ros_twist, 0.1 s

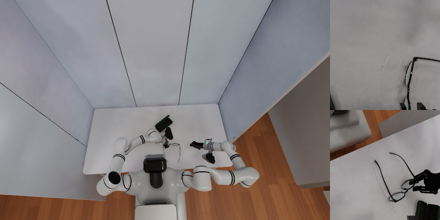R 277 -263 177, 31 58 -75, 36 66 66, 0. L 330 -86 63, 9 -32 -94, -99 -14 -5, 23. Camera -114 -33 1474, 48 -3 -88, -6 -100 0

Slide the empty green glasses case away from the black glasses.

right_twist: {linear: {x: 0.000, y: 0.000, z: 0.000}, angular: {x: 0.00, y: 0.00, z: 0.00}}
right_gripper: {position: 0.000}
left_twist: {linear: {x: 0.073, y: 0.078, z: 0.079}, angular: {x: -0.20, y: -0.02, z: 0.32}}
left_gripper: {position: 0.024}
